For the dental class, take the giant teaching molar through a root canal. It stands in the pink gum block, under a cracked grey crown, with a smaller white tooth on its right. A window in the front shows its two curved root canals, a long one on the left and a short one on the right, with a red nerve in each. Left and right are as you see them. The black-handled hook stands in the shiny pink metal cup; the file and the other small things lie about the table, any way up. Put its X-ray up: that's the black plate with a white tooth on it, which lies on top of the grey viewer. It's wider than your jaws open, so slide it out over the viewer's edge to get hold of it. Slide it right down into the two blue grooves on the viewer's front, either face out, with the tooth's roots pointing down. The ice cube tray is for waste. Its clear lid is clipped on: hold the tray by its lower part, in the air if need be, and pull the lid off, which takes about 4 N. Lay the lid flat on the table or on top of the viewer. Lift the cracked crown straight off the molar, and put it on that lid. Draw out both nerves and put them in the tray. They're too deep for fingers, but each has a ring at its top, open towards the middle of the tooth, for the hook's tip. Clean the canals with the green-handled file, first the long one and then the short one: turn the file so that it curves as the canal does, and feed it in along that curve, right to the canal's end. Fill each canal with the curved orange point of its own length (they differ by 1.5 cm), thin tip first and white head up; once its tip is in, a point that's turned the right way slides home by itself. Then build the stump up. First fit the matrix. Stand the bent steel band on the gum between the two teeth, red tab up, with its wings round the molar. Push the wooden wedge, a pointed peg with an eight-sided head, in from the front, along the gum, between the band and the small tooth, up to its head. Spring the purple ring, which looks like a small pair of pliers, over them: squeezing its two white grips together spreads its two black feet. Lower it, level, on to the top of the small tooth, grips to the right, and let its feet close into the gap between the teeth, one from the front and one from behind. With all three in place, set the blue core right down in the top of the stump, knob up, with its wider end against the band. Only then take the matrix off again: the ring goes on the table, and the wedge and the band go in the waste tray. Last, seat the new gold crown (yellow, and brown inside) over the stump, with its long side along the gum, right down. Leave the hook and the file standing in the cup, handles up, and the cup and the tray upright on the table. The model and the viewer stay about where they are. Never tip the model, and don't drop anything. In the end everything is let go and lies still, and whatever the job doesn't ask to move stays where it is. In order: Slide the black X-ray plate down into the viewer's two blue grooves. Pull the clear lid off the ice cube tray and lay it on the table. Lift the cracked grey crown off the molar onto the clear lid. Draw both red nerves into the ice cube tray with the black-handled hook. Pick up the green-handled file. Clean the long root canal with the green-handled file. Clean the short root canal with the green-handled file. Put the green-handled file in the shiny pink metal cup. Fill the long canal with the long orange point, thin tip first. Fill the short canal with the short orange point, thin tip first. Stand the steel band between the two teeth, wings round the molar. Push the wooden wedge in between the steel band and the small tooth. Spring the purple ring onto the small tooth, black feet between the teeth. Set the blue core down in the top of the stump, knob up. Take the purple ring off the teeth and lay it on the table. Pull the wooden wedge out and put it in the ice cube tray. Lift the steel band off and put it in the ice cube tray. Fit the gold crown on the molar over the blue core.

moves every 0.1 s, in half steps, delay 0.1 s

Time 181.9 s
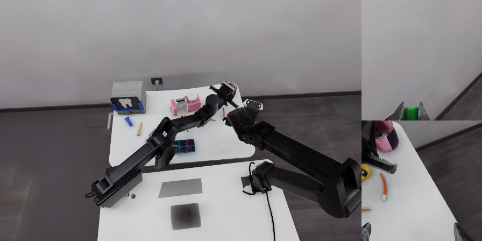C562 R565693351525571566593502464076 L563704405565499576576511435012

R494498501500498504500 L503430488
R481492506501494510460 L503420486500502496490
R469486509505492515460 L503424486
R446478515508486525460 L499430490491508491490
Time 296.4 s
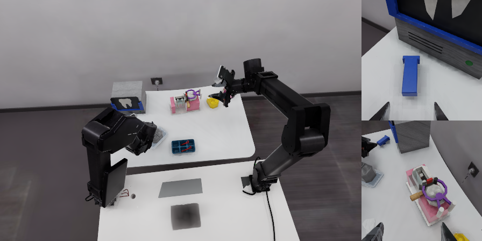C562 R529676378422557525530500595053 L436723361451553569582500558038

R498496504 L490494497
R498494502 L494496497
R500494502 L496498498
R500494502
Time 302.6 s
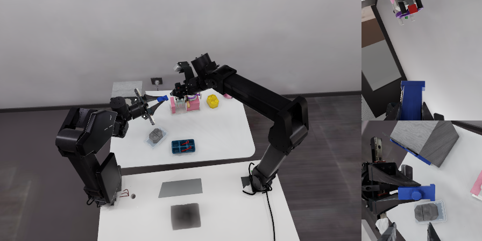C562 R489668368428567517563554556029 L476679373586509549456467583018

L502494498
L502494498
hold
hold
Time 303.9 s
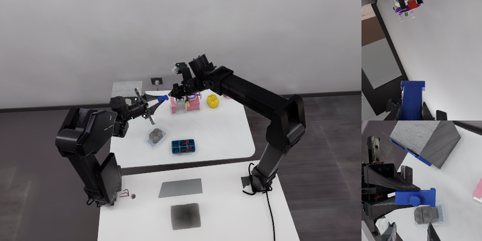C562 R485672369428567516562553557029 L477678373587508549456466583018

R465526513
R473518509502500500500
R481510508
R483510506
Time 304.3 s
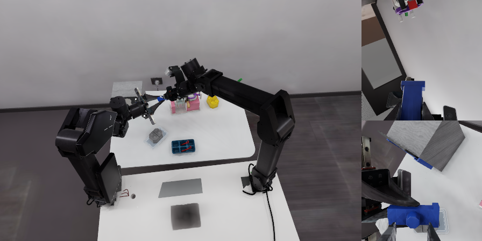C562 R480677370428568516562552558029 L477678373587508549456466583018

R493506505
R500498504
R500496502500502502471
R502496502498500502471
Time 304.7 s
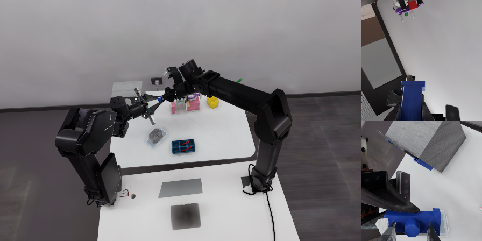C562 R479678371428568516562552559016 L477678373587508549456466583018

R502496502498500502484
R500496500500500502488
R500496500500500502488
R500496500500500502488
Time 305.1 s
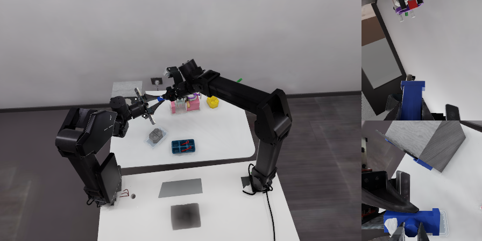C562 R479678371428568515562552558013 L477678373587508549457466584018

hold
hold
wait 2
L498502500500500500514
L498502502500500500512
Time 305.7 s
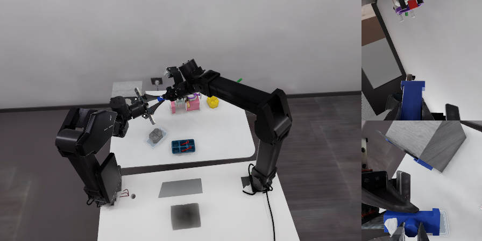C562 R479678371428568515562553558013 L477678373587508549457466584019

L500502502500500500509
L500500500
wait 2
L498500498
hold
L487500489
L476498481502502500500
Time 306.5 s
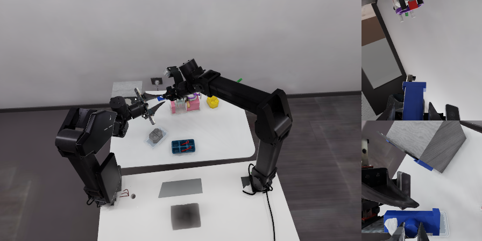C562 R479678371428567516562553558012 L476678372587509549457467584028

R500502500 L457494472
R502504502500502498490 L441492464
R504508504498506496490 L449494471509500507500
R507512509499508492490 L464496482515496512500
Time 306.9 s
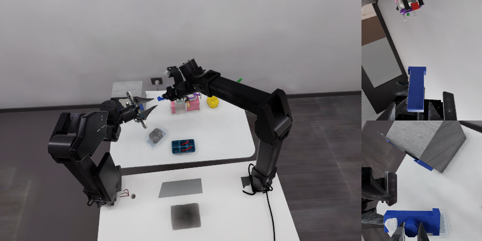C562 R479678371428568516562553558012 L466677367587508549457465583028

R514526520502516482490 L483500490530496521500
R521536528505524474490 L493502493543494528500
R534556540506534464490 L496506496558492540500
R543564551506542456490 L498510498567492549500
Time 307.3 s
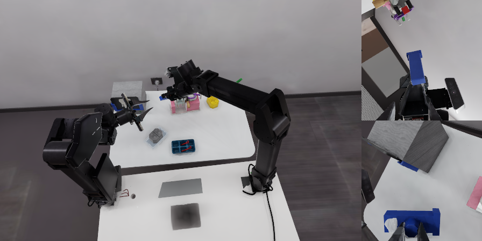C562 R483683375440576526575542550012 L464677364584510553462440570028

R550572559509548449490 L500516498573492556500
R554574562509550447490 L504518496573492558500
R551562553509544453490 L507518495572494560500
R548550547510538459490 L507518495572494562500
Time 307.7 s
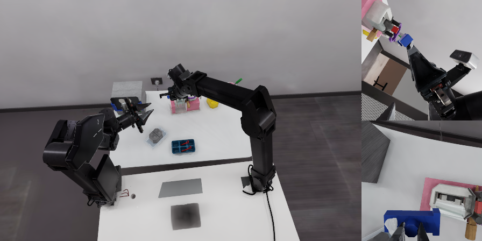C562 R490695385475587542595514528012 L466681362578513561488407536028

R533534533507526473490 L509520495572494564500
R522526522504518480490 L509520495570494563500
R513512511503508490490 L507518493570494565500
R508504505503504494490 L505516492568494567500
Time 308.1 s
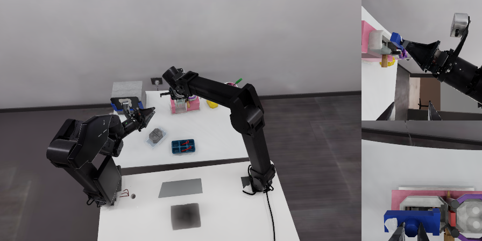C562 R494699389489588547598502518012 L469685360571515569526403495028

R506502503 L501516492565494569500
R506502503 L499516490563494571500
R506502503 L497514490563496571500
R506502503 L497512488561496572500
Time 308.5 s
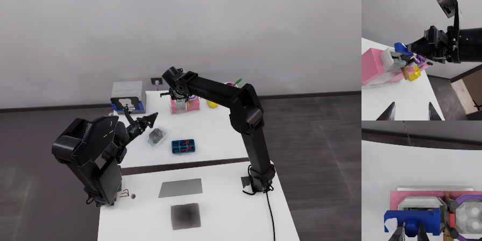C562 R494699389490588547598502518012 L470689357563516576562431463028

R506502503 L493508487559496572500
R504502502 L491508485557496574500
L489506487548498565500
L491504489540498558500
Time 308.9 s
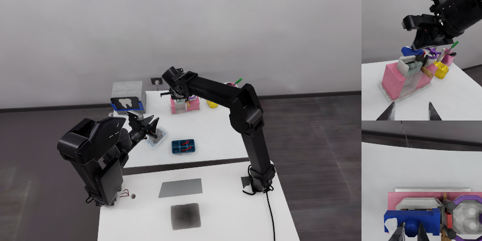C562 R494699390491587548599501517012 L469692354556516581582478448028

L493502493528498539500
L494500497517500526500
L496500500509498513500
L498502500503498506500
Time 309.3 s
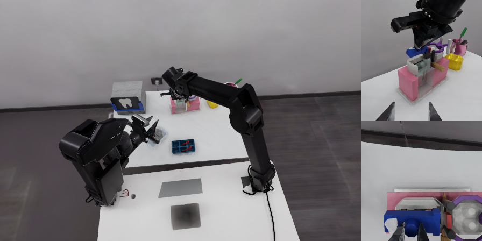C562 R494699390491587548599500517012 L469692353554516583584500446028

L496504500
L496502500
hold
hold
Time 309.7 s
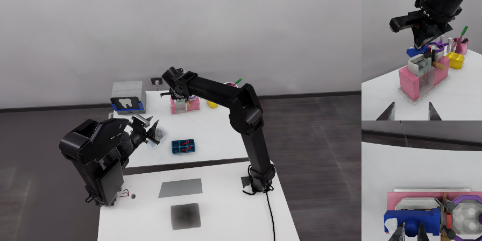C562 R494699390491587548599500517012 L469692353553516583584501446028

hold
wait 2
R506510501498496498490
R510520501496494496490
R510522501496496498490
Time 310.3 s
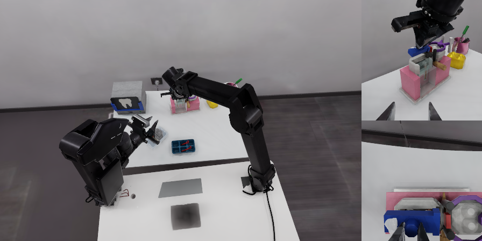C562 R496700390492588547598499518012 L468692353553516583584502446028

R506516499
R500506498
hold
hold
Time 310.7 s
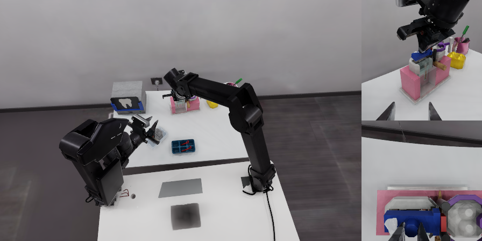C562 R497703390493588546598499518012 L468692353553516583584502446028

hold
hold
hold
R498496500
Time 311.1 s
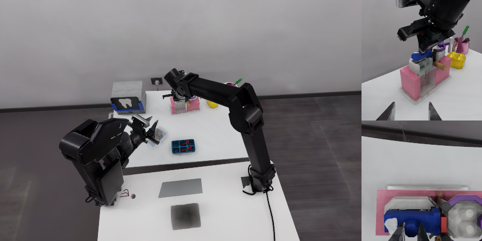C562 R496703390492588546598499519012 L468692353553516583584502446028

R498496500
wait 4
R502500502
R506500503500502498490
R506500503
R506500503
R506502501
R506500503
R506502503
R506504503
R504506502
R504510502498502498490
R504512502
R504516502
R504516500496500496490
R504516500
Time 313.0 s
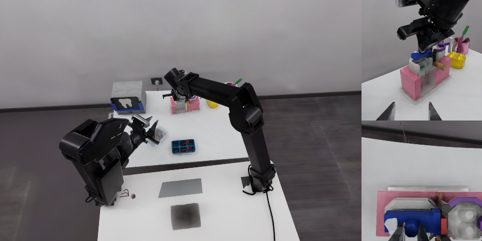C562 R496703390492589546598499519012 L468692353553516583584502446028

R504512498
R504508498500500498490
R503508494
R503508492502500500490
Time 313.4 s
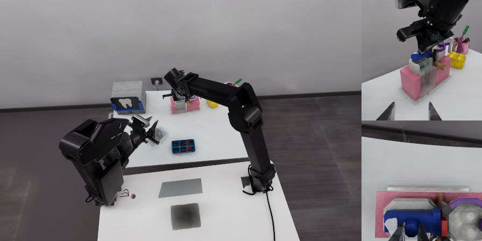C562 R496704390492589545598499519012 L468692353553516583584502446028

R505508490500500500490
R507506491496500500490
R509508491488500497490
R511510491482500494490
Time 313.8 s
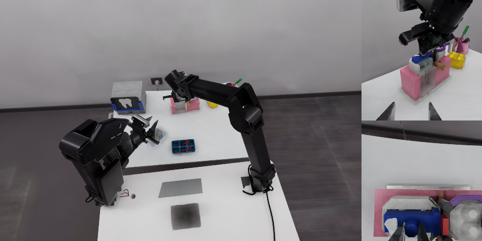C562 R497704389491589545598500519012 L468692353553516583584502446028

R509514491479500494490
R509516493477500492490
R507518493477500494490
R507516493477500494490
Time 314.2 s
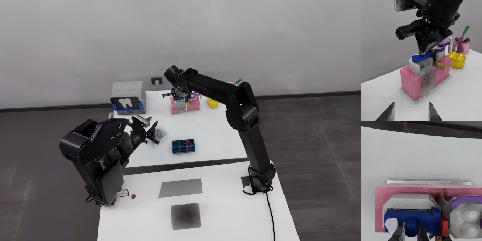C562 R497704390493594534598500519012 L468692353553516583584502446028

R504512496481500494490
R502508500486500495490
R502508500492500497490
R502506498
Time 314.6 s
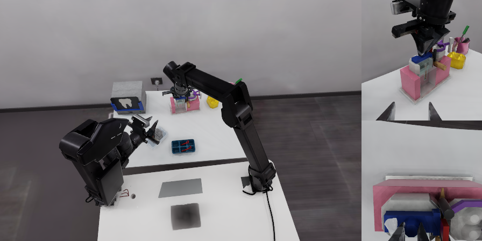C562 R496705390495596527598500519012 L468692353553516583584502446028

R502506498
R502506498
R502506498
R502506498
R502506498
R502504498
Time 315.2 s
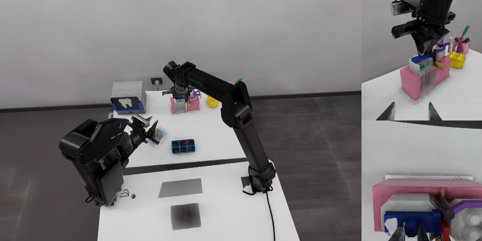C562 R496705390495596526598500519012 L468692353553516583584502446028

hold
hold
R502508498494500497490
R502514498492500497490
R498512498494500499490
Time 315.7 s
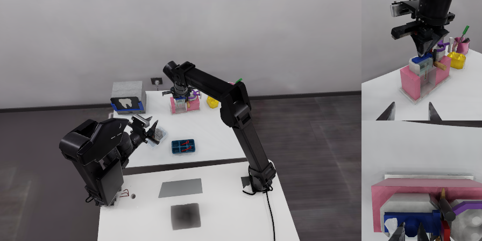C562 R496707390496597524598500519012 L468692353553516583584502446028

R498506500
hold
hold
hold
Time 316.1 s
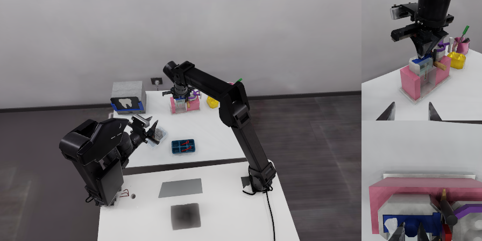C562 R496707390496597523598500519012 L468692353553516583584502446028

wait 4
R498502500498500500514
R498502500498500500510
R500502500498498500507
hold
hold
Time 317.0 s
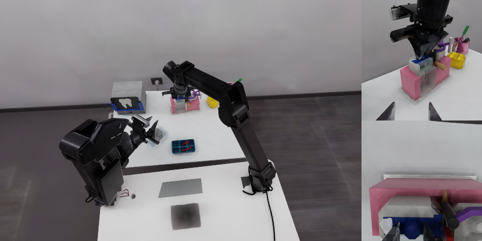C562 R496707390496597522598500519022 L468692353553516583584502446028

hold
R500496498
R500494496
R501482492
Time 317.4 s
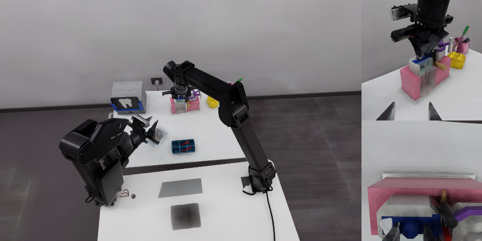C562 R497707390496598522598500519022 L468692353553516583584502446028

R501468486500500500500
R502444482498502500500
R500424482498504502500
R502434484493518507500
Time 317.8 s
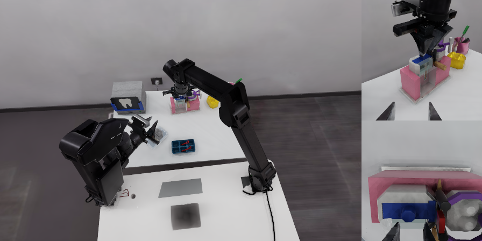C562 R498701388498598520598498519022 L468692353553516583584502446028

R503452486487530513500
R513466491478548520500
R524476498472560523500
R538484504465572525540
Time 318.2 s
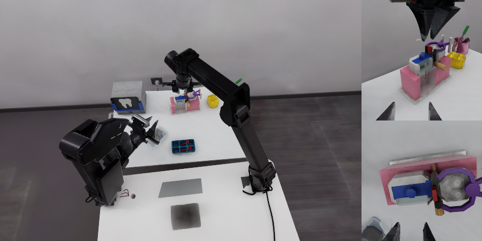C562 R499693387492599510599509492022 L468692353553516583584502446028

R547488509465576527540
R551492515467578529536
R548494521469576531517
R550486523471576531506
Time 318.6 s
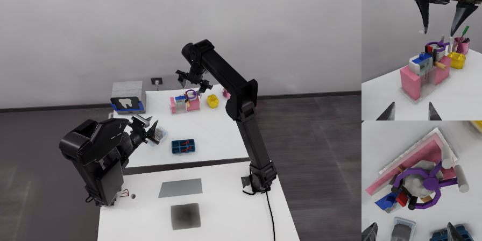C562 R510694389478597495581515443069 L468692353553516583584502446028

R550486523469576531500
R546484521469574529500
R544484519469572529500
R535482514474562523500
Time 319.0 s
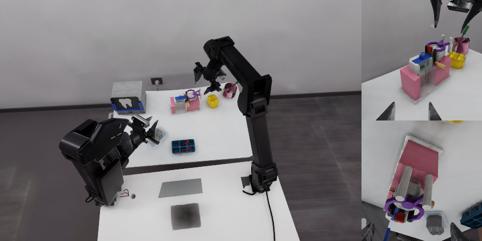C562 R520693393460591490543509410070 L468692353553516583584502446028

R529480513480554520500
R515484508486536515500
R508486505493522509500
R500488502497508506500
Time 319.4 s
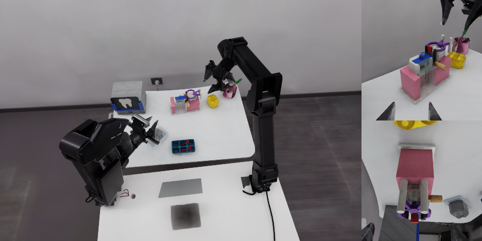C562 R525692395451587492518500402070 L468692353553516583584502446028

R494486499
R494486499
R494488499
R494488499
R494488499
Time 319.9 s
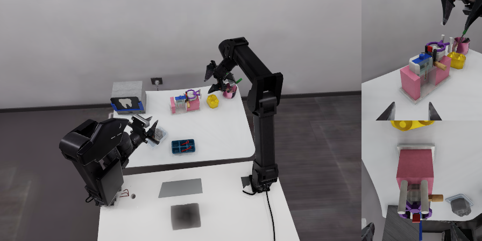C562 R525692395451587492517500401070 L468692353553516583584502446028

R496490500
R496492500
R498496500
hold
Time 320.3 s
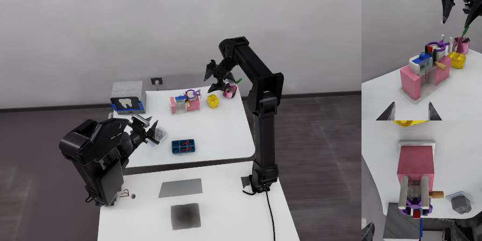C562 R524691395449586492516501401070 L468692353553516583584502446028

hold
R490512503
R479526504502502500500
R472544501
R470552501
R478542502
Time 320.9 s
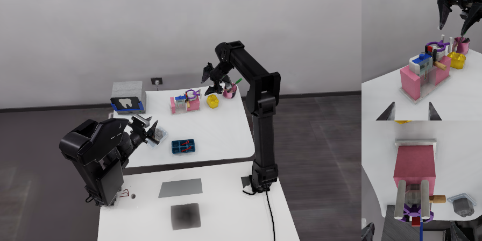C562 R520697394449586493516501401070 L468692353553516583584502446028

R486534503
R492526501
R494522503
R498516502
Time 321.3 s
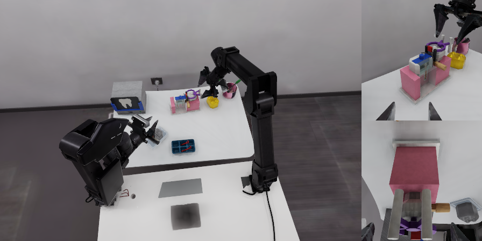C562 R517701394449586494516502401070 L468692353553516583584502446028

R504510502498498498500
R506508501498500498460
R506508499498500498460
R506510501498500498460
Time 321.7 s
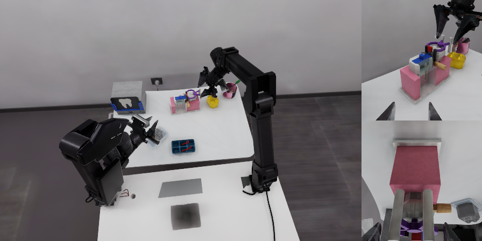C562 R517701394449586493516502401038 L468692353553516583584502446028

R504508500500500498462
R504508500500500498473
R506508503500500498480
R506508501500500498480
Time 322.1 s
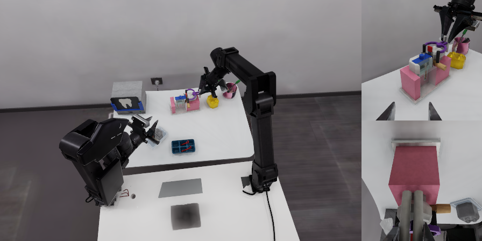C562 R517701394448585493516502401021 L468692353553516583584502446028

R504508500500500498480
R504506502
R504506500
R504506500
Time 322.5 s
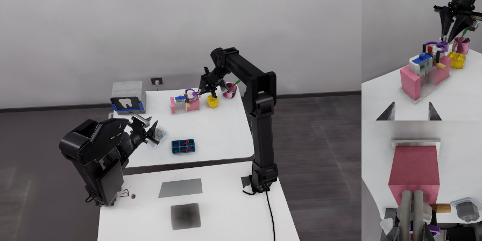C562 R517701394448585493516502401021 L468692353553516583584502446028

R504506500
R504506500
R504504502
R504504502
R504504500
R504504500
R504504500
R502504500
R502504502
R504504502
R502490498
R500478498498500500490
R500468496
R495460491495500508490
R489450489497498512490
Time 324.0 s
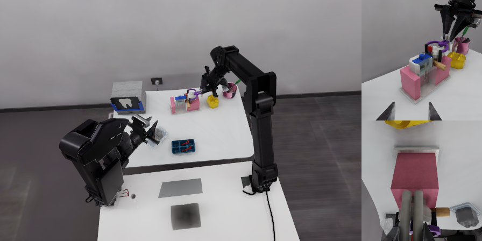C562 R520701395454589493516501401021 L468692353553516583584502446028

R483440486497496514490
R486428482497484514490
R490420479496474516490
R509450453495458514490
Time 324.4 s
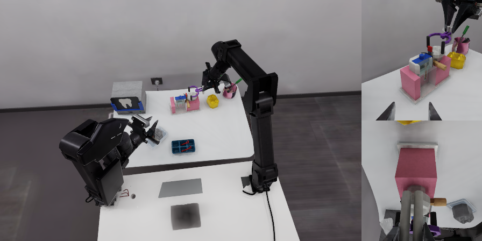C562 R521692394455589491523502403021 L468692353553516583584502446028

R525480432493446513490
R538508419497436512490
R547524414501430512490
R553532411503428514490
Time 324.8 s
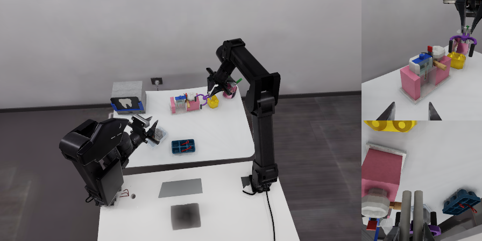C562 R532697380464589471557496418021 L468692353553516583584502446028

R553534413503430514490
R546538418503432514490
R540542422501432514490
R522544442498440516490
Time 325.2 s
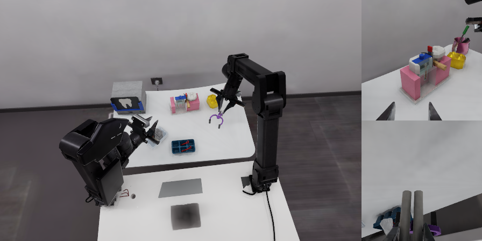C562 R547709363482588456588494452021 L468692353553516583584502446028

R508546461498450516490
R488548483498472518490
R477552492496490516490
R474538499498502516490
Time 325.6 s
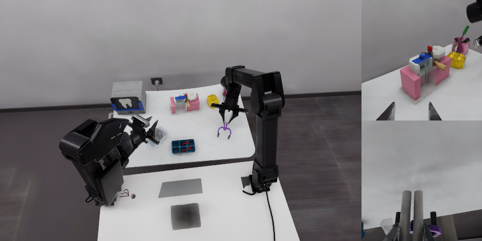C562 R551720358492587451597495475021 L468692353553516583584502446028

R474524499499508514490
R474510499497508514490
R474508499497508514490
R474504499499508514490
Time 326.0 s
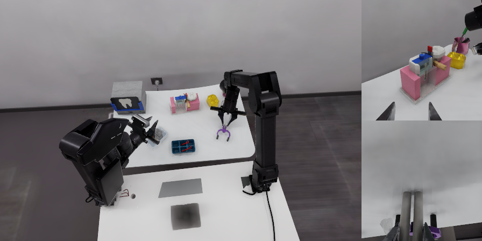C562 R551723358492587451597496475021 L468692353553516583584502446028

R474504497499506514490
R474504499499506514490
R474504499499506512490
R474504499499506512490
R474504499499506514490
R474504497499506514490
R474504497499506514490
R474504499499506512490
R474504499499508512490
R474504497499506512490
R474504499499506514490
R474504499499506514490
R474486497497506512490
R474470495497508512490
R474454497497506514490
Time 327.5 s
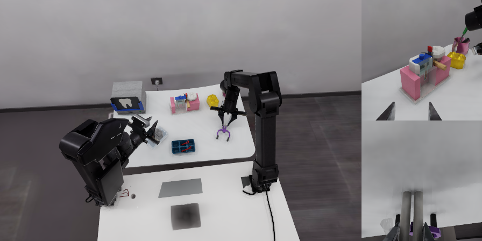C562 R551723358491587451597496475021 L468692353553516583584502446028

R474438495497508514490
R474450497499508514490
R474472497499508514490
R474504497497508514490
